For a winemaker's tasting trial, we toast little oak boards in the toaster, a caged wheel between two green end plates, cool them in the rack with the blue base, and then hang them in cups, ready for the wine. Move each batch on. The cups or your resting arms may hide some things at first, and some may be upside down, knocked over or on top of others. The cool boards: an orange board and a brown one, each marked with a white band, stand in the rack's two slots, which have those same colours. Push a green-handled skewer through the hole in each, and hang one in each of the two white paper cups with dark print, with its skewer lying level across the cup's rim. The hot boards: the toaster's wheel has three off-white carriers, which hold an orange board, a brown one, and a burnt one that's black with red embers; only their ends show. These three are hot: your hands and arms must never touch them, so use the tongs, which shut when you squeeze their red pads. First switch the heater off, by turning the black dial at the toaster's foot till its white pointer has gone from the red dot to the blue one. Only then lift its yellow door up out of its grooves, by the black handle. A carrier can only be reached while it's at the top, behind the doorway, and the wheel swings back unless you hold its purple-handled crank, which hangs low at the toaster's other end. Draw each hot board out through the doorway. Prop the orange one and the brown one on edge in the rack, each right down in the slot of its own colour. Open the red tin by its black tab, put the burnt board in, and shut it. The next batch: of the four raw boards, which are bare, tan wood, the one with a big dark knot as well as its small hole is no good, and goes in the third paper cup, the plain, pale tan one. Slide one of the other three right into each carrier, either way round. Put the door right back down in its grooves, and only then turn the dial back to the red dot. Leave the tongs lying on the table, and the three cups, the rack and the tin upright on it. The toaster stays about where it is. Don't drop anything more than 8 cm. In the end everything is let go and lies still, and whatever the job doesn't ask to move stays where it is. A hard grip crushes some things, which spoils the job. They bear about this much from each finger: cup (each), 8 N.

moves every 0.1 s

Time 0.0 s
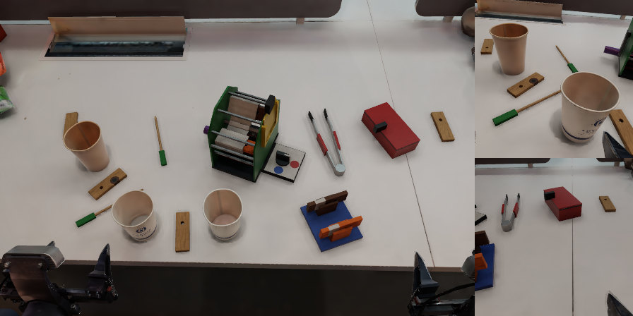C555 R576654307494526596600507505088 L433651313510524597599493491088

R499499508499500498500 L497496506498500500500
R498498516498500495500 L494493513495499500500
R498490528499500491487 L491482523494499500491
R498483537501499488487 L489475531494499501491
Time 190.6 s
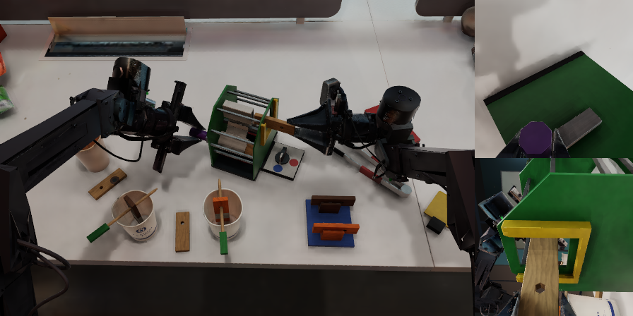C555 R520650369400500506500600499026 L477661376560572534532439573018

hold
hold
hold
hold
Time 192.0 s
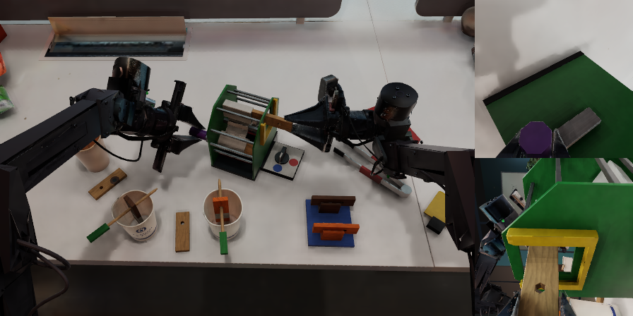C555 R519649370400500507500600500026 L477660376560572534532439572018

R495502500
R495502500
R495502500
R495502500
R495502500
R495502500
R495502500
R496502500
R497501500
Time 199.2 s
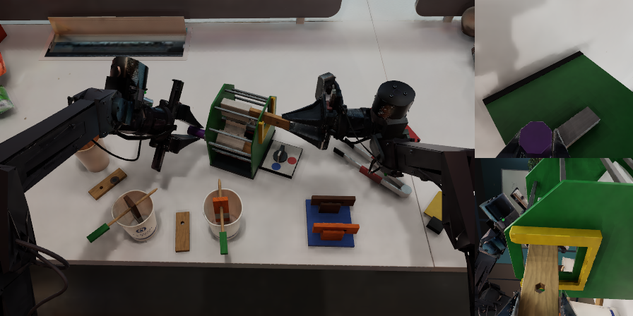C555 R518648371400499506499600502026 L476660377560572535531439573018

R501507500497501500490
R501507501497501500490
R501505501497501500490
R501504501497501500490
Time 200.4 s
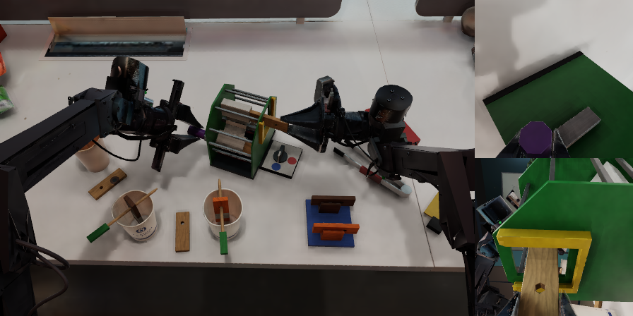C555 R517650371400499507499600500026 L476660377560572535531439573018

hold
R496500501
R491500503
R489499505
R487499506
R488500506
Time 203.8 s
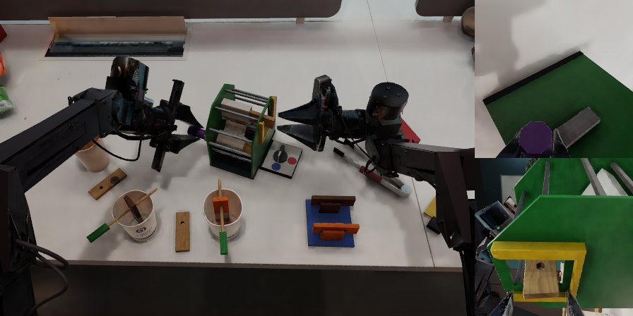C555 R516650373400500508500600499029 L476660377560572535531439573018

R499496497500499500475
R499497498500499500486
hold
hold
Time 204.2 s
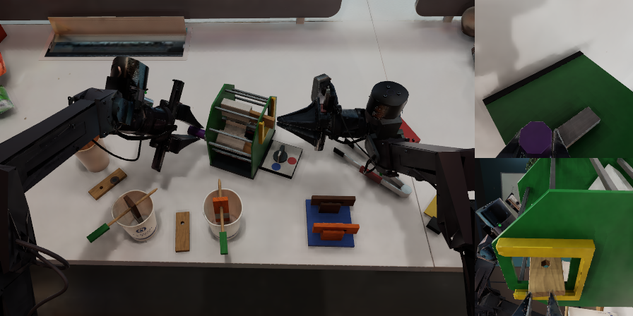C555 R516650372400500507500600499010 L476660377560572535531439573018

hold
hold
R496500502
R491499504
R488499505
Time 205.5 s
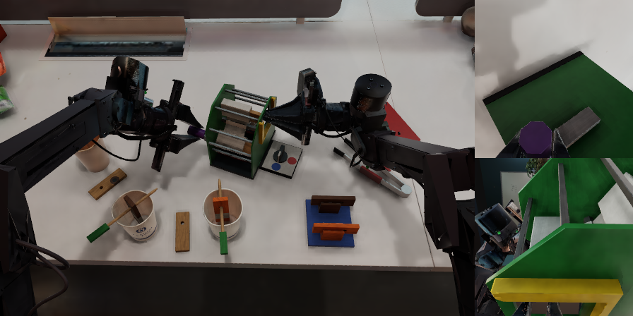C555 R509648375400500506499600499010 L476660377560572535531439573018

R498505503
R498505503
R498505503
R498505503
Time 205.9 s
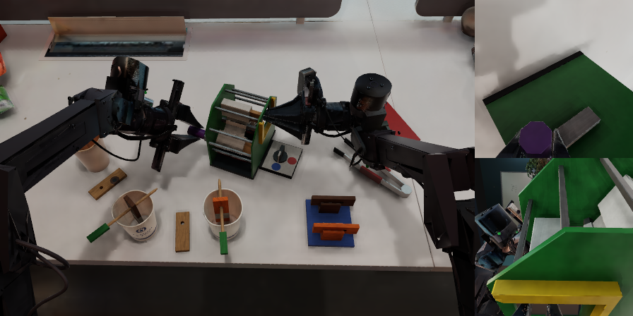C555 R509648375400500506499600499010 L476660377560572535531439573018

R498505502
R498504501
R498504501
R498503501
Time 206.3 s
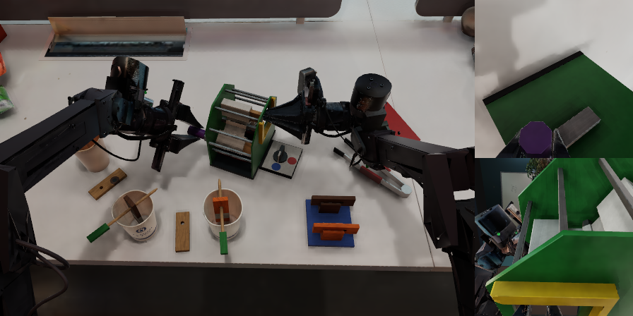C555 R509648375400500506499600500010 L476660377560572535531439573018

R498503501
R498500498
R498499498
R498499498
R499499498
R499499498
R499500498
R499500498
R499500498
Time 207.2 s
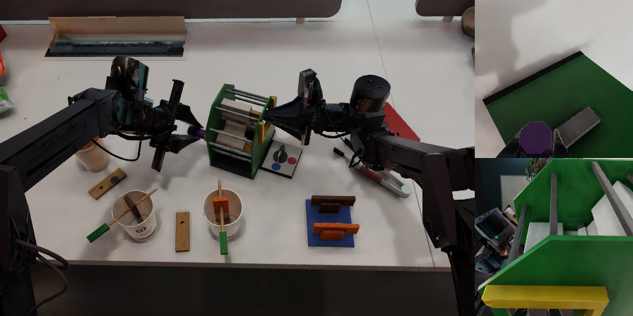C555 R509649376400500507500600499010 L476660377560572535531439573018

hold
hold
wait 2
R507500497
R514500493
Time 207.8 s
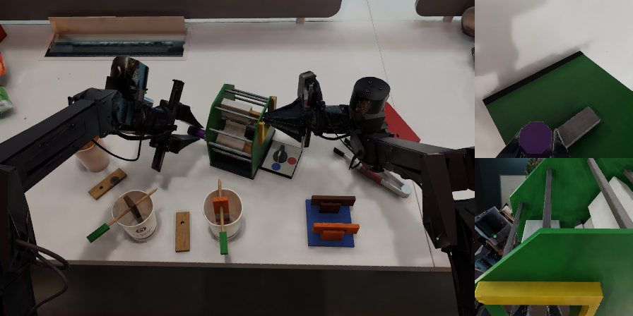C555 R509651375400500507500600497010 L476660377560572535531439573018

R522493487503501498500
R531482484506503496500
R520468485511507492506
R507464487513510488506
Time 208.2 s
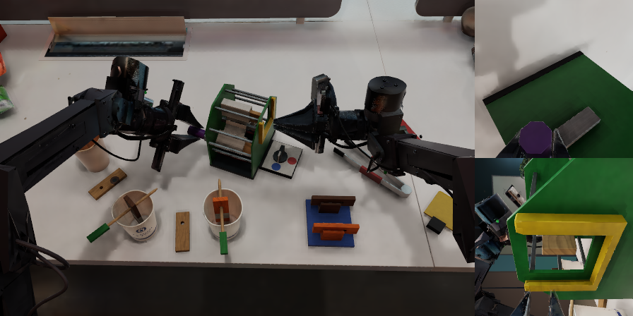C555 R514646368401505510505600500012 L476660377560572535531439573018

R494466487514511485507
R492469485513510484500
R494475486512512485505
R495479486512512485500
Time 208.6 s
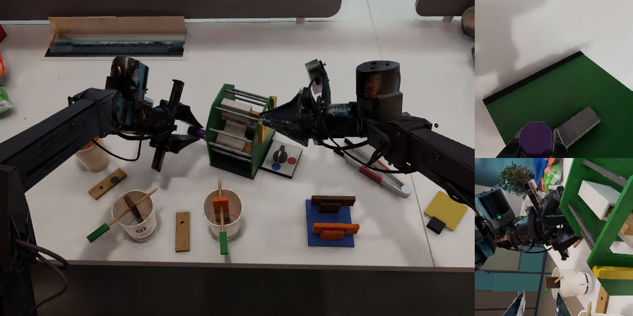C555 R507634361405522524526596513020 L476660377560572535531439573018

R492482484513512485500
R491486483513512485500
R489490483512512485505
R489493483512512485505
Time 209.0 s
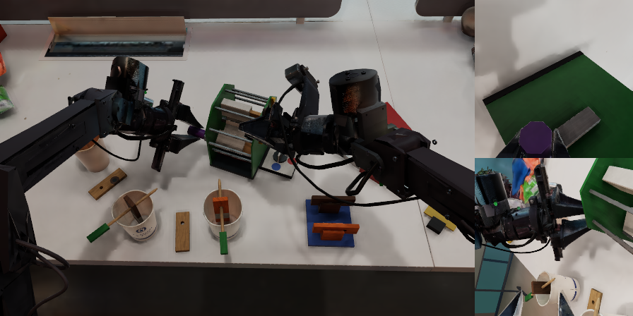C555 R499629350417538540549584523024 L476660377560572535531439573018

R489496483512513486505
R489496482513513486500
R489496483513513486500
R489495483512513486500
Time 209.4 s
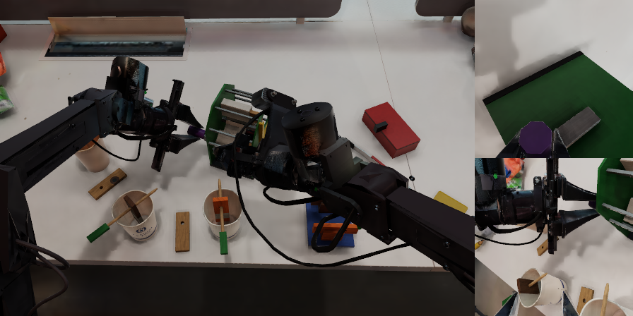C555 R490629339431546555568568528028 L476660377560572535531439573018

R489497485512513486505
R489499485512513486505
R489502486513514486505
R489504487513514486500
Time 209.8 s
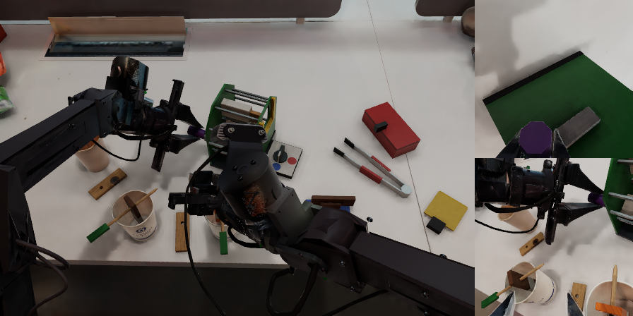C555 R482631329448549570583548528034 L476660377560572535531439573018

R490512489512514486500
R491517490512514487500
R497511498508510492500
R498513502507509495506
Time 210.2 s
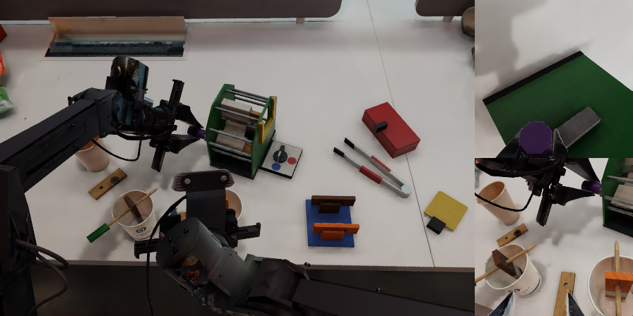C555 R477638321464548580592530524035 L476660377560572535531439573018

R497518503508510495506
R494525499508510493500
R495528498508509493500
R498527501508510494500
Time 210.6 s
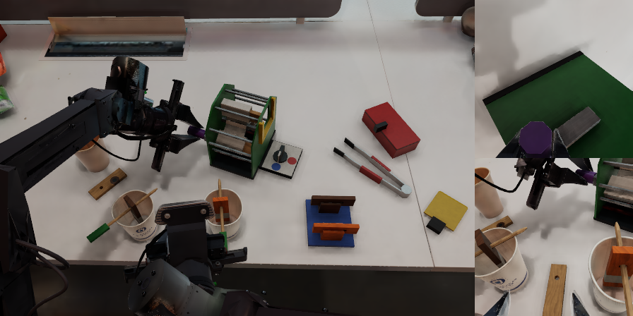C555 R473648318474545585596518520040 L476660377560572535531439573018

R498528502508510495500
R500518504505507498500
R500512506505507500506
R500511507505508500506
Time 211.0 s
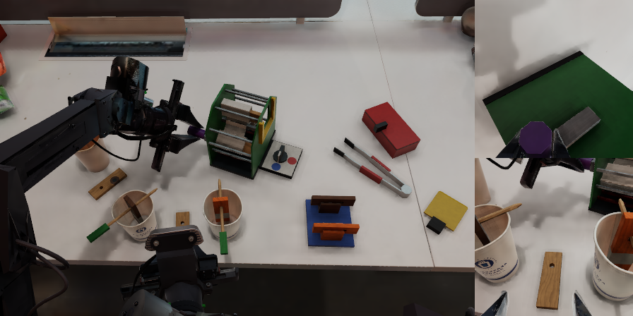C555 R471659315483540590599508515044 L476660377560572535531439573018

R499516505505507498500
R500514505504506498500
R501508507504506500500
R502504508503506501500
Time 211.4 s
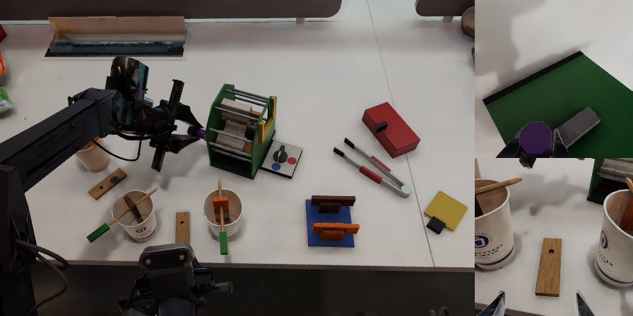C555 R470665314488538592599502512045 L476660377560572535531439573018

R503503508503505501500
R503503508502505501500
R503504508502505501500
R503504508502505501500
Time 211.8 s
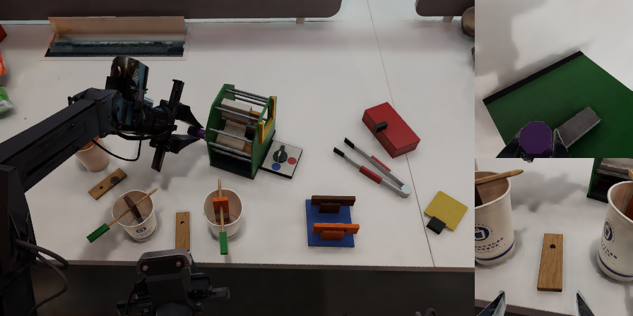C555 R469667313490537593599501511045 L476660377560572535531439573018

R503504508502505500500
R504502509502504500500
R505500509502504501500
R505498510502504502500
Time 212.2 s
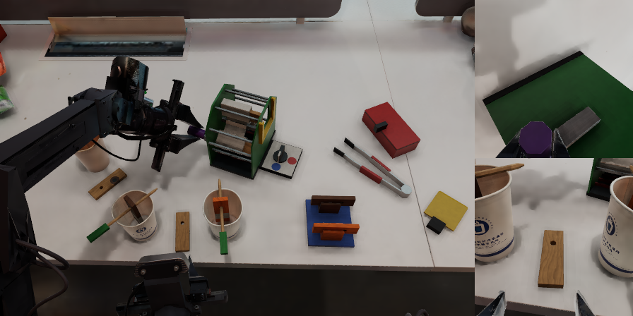C555 R469669313491535593600500509045 L476660377560572535531439573018

R505498510501503502500
R505498510501503501500
R505498510501503501500
R504498508501503501500
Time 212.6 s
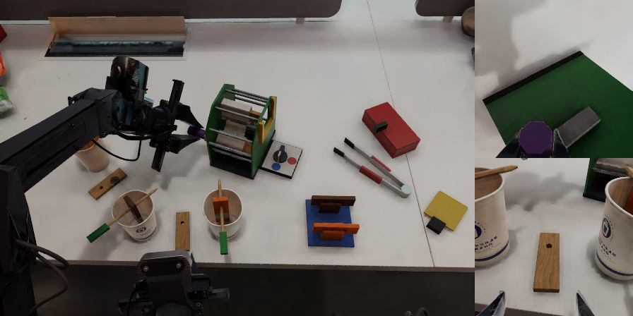C555 R470669314493535594600500508045 L476660377560572535531439573018

R502498504
R501499502
hold
hold
hold
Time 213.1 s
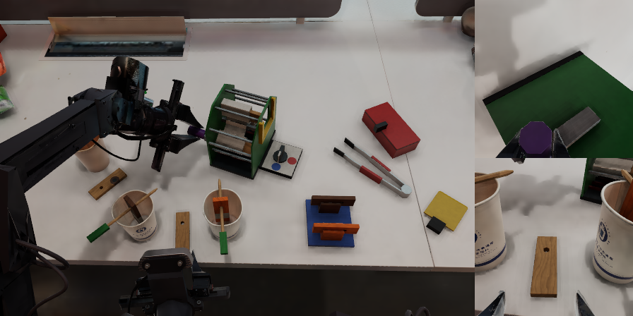C555 R470668315494534594600501507045 L476660377560572535531439573018

hold
hold
R500503505
R499507510
R498511516
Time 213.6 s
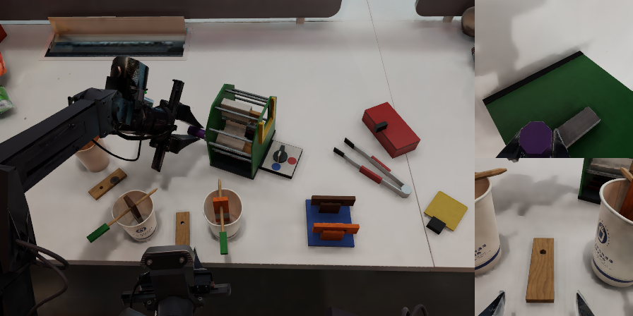C555 R471670317495534594600501505045 L476660377560572535531439573018

R496511516
R495510514
R495506507
R495506504
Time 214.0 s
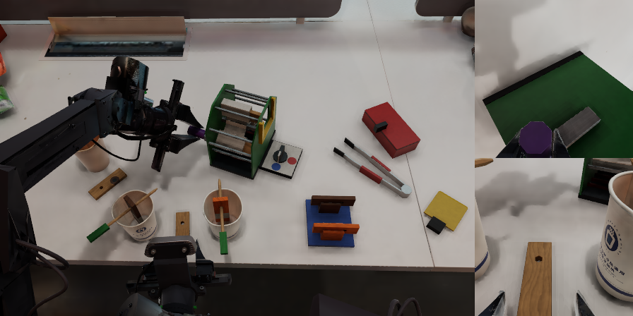C555 R471673322496534594600500504045 L476660377560572535531439573018

R495507504
R496508504
R497507504
R496504502
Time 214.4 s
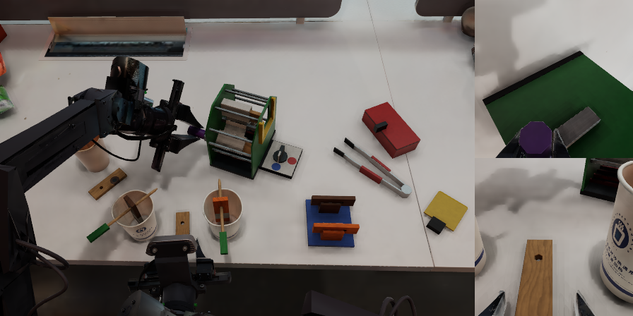C555 R470676324496534594600500505045 L476660377560572535531439573018

R496505501
R496507501
R496507501
R497504501
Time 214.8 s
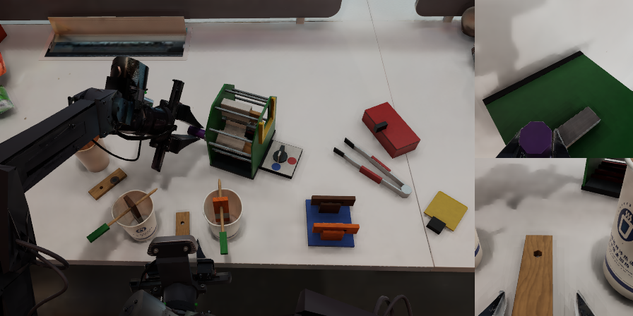C555 R470678324496534594600500505045 L476660377560572535531439573018

R496501500
R496500499
R497500499
R497501499499498500460
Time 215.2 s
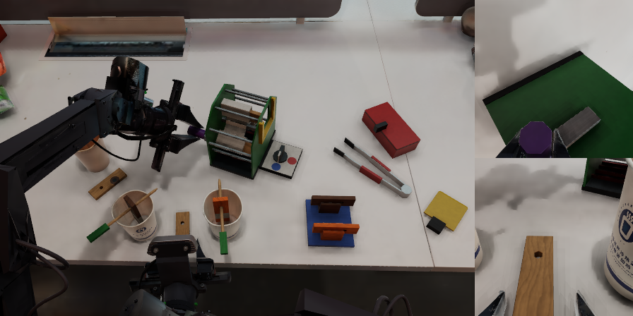C555 R470678324495534594600501505039 L476660377560572535531439573018

R497501499499498500460
R498500499499499500468
R498500499499499500475
R499500499499499500475
R499501499500499500475
hold
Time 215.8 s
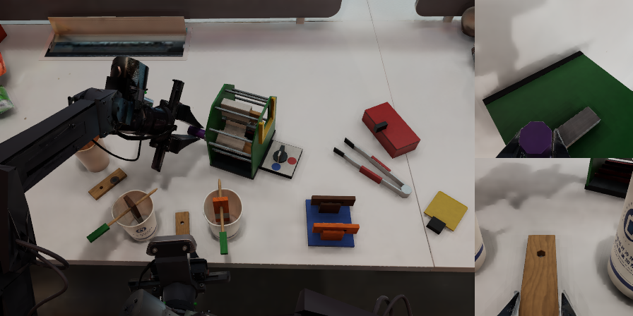C555 R470678324494534594600501506026 L476660377560572535531439573018

hold
hold
hold
R501492498 L501506502500499500490
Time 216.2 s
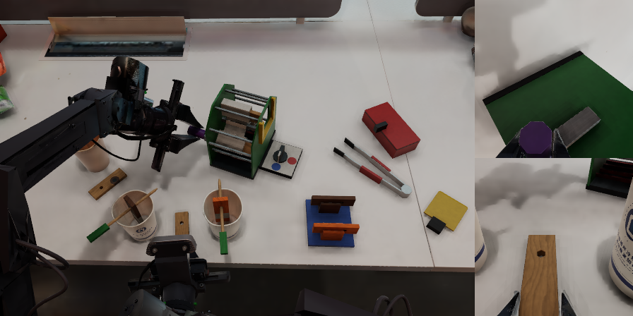C555 R470678324494534594600501506026 L476660377560572535531439573018

R501484497 L501512503500497500490
R503471496 L502517506
R504461496 L503519509
R505468497 L503516509
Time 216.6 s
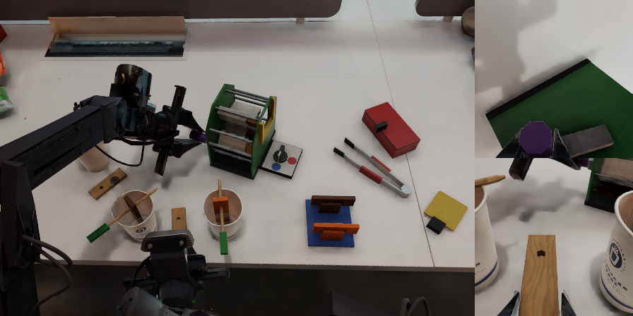C555 R470669322492535593600500508026 L477665378560572535531439573018

R505468496 L504513510
R506464496 L504512511
R505466497 L504510510
R508464498500502503490 L504508510
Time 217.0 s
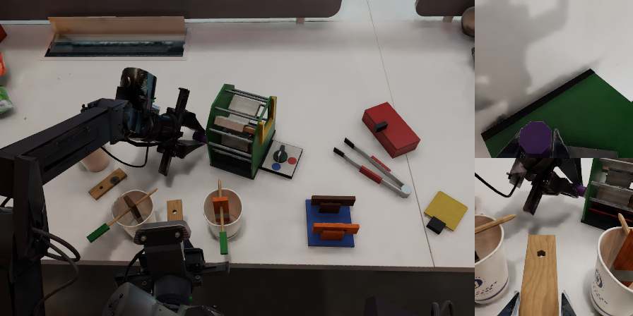C555 R470658320492536593600501509026 L478669380560572535531439573018

R513464498499501503490 L504508511
R512466498499501504490 L504507511
R516469499497498507490 L505506511
R523473500494496509490 L505505512
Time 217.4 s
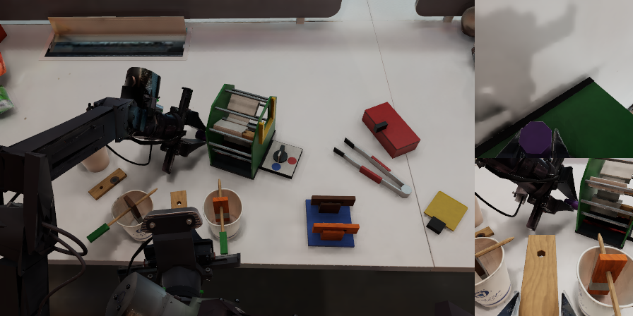C555 R474647319488538592599505511026 L479671382560572535531439573018

R522473502494496510490 L504505511
R523475503493495512490 L506504514
R527480502491493514490 L507503517
R519486503494496510490 L506502513
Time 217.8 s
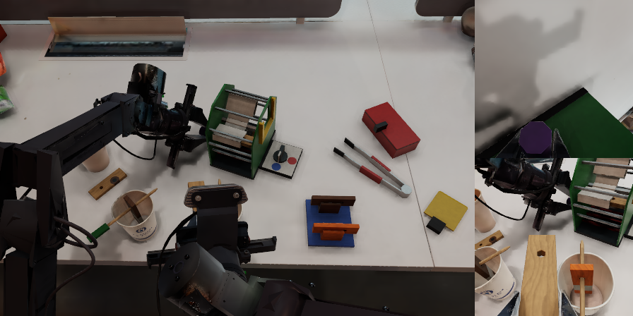C555 R485637319474544586596523517026 L481672386560572535531439573018

R518485506494495512490 L506500515
R523488508492492514490 L508498520
R530485515491492517490 L509495521
R528485518491491518490 L508494518
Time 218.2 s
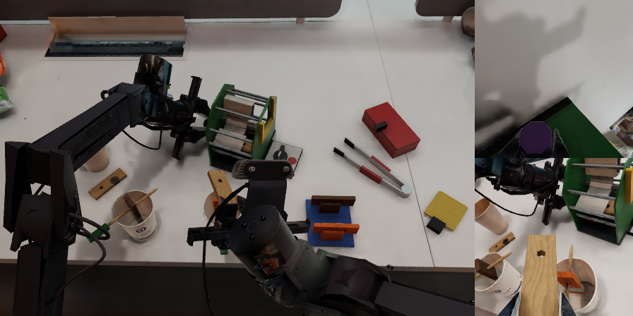C555 R494633322461547579590539521026 L483672391560572535531439573018

R525492519490490517490 L505496512
R525494521490490518490 L503498507
R525495523490490518490 L502499505
R525495523490489518490 L502499505
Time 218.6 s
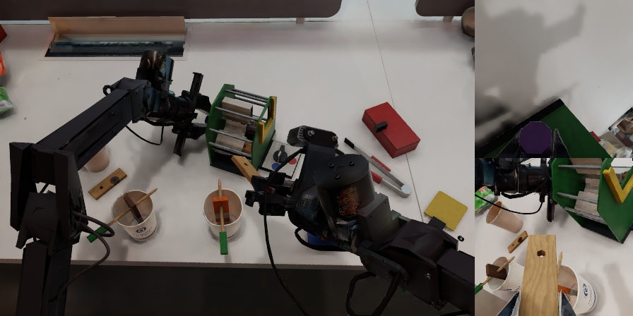C555 R507633331440547565574563523026 L483671393559573535531440573018

R514495514494493512490 L502499505
R513495513494493512490 L502499505
R519496518493491515490 L502499504
R517496517495494511490 L501499503
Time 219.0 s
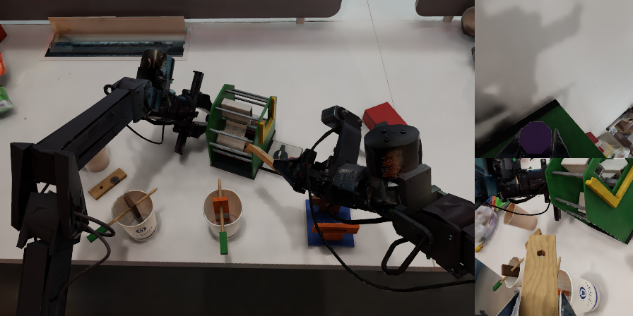C555 R514633337428542555562576522026 L484671394559572536530439573018

R515495516495493512490 L501500502
R517494519493490515490
R525499527491491517490
R522502526490490517490
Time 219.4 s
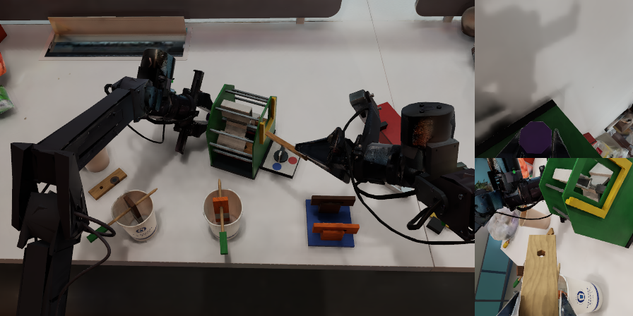C555 R523634345417534544545588518026 L484671394559572536530439573018

R517505525491489517490
R515509527491489518490
R512514527492489517490
R509516527492490516490
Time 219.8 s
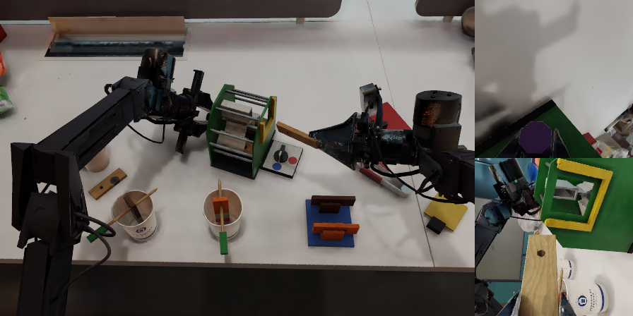C555 R528639354407521531525596510026 L484670394559572537530439573018

R505509518495493511490
R505511518495493511490
R505514522495492513490
R505516520495494511490
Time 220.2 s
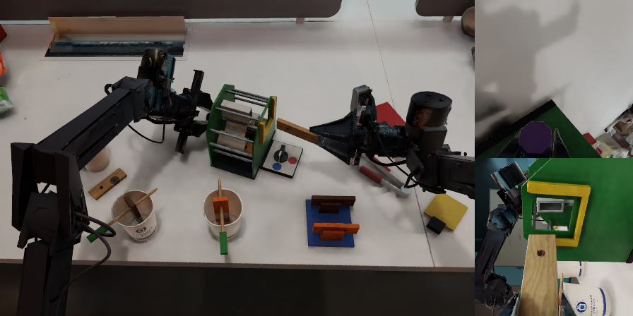C555 R530648363402506520507600502026 L484670394559572537530439573018

R497508516496494508490
R489500516499493506490
R489500511499494503490
R489500506499496501490
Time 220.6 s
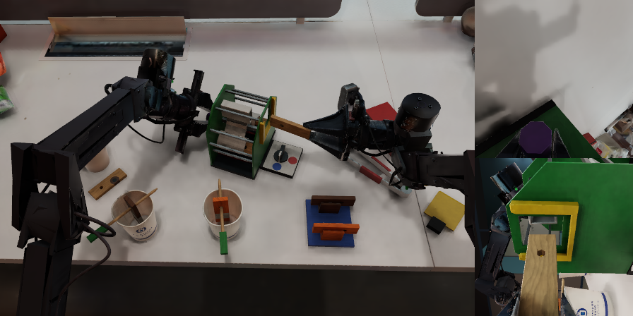C555 R527650367401500512500600499026 L484670394559572537530439573018

R490498506500497501490
R489499506499497501490
R491500505
R494499504500499500490
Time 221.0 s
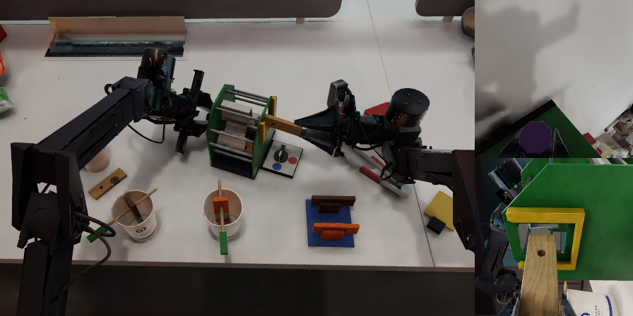C555 R524650369400500508499600499026 L484670394559572537530439573018

R494499505501499500490
R494500505
R493501505500499500490
R494500504
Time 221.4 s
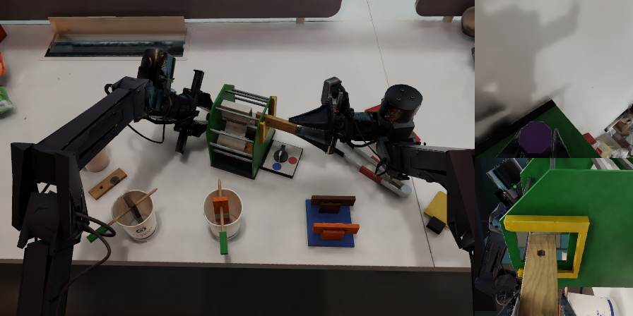C555 R521650370400500505499600499026 L484670394559572537530439573018

R497500503
R500501503
R501500503
R501500503
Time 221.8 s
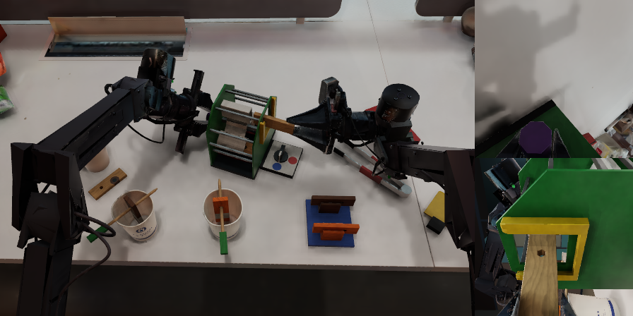C555 R520650370400500505500600498026 L484670394559572537530439573018

R501500503
R501500502
hold
hold
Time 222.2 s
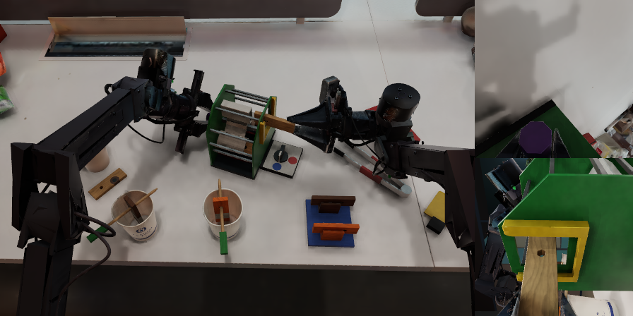C555 R520650371400500506499600499026 L484670394559572537530439573018

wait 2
R499501501 L499502498
R498502502 L499503497
R498501502 L499503497
L499502498
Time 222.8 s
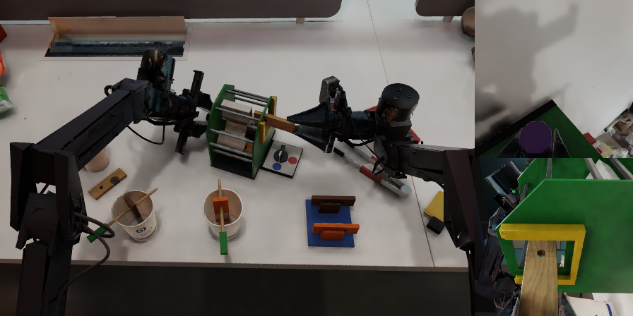C555 R520650371400500506500600499026 L484671394559572537530438573018

L499502498
L499502498
L499502498
L499502498
L499502498
L499502498
L499502498
L499502498
L499502498
L499502498
L499502498
R500500499503498498490 L499502498
R499500498505497497490 L499502498
R499499497504497498490 L499502498
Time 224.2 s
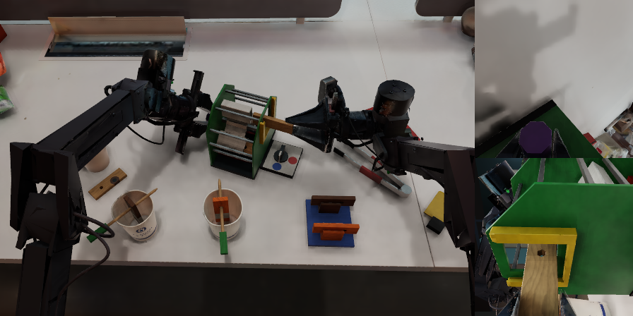C555 R520652372400502505502600500026 L484671394559572537530438573018

R499495497504498499490 L499502498
R500495497 L499502498
R500495498 L499502498
R500495498 L499502498
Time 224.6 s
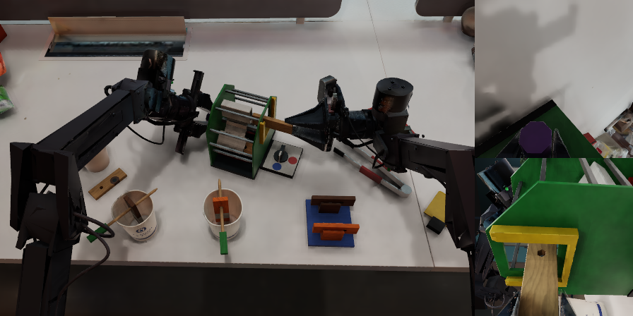C555 R520652372400503504503600503026 L484671394559572537530438573018

R500494498 L499502498
R500495498 L499502498
R500497499 L499502498
L499502498
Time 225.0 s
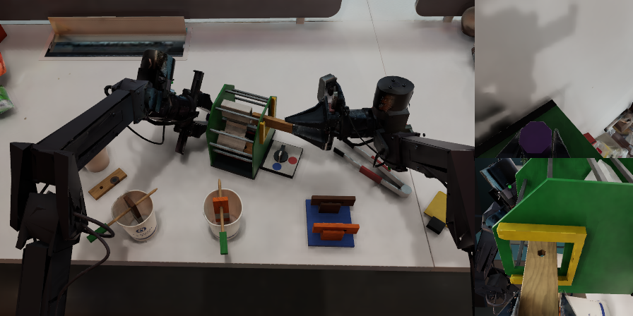C555 R520651371400502504503600503026 L484671394559572537530438573018

L499502498
L499502498
L499502498
L499502498
R498499500 L499502498
R496499501 L499502498
R494499502 L499502498
R494500503 L499502498
R496502503 L499502498
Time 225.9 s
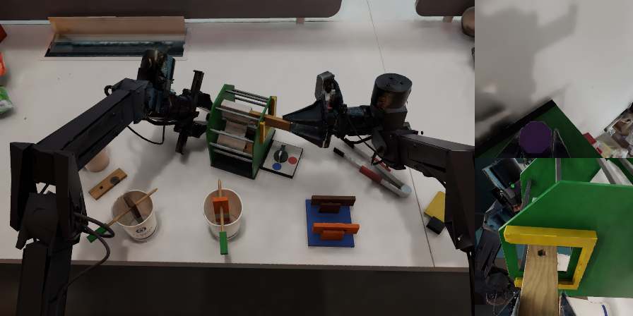C555 R518649371400502503502600505025 L484671394559572537530438573018

R497503502 L499502498
R497503502 L499502498
R497503501 L499502498
R497503502 L499502497
R497503502 L499502497
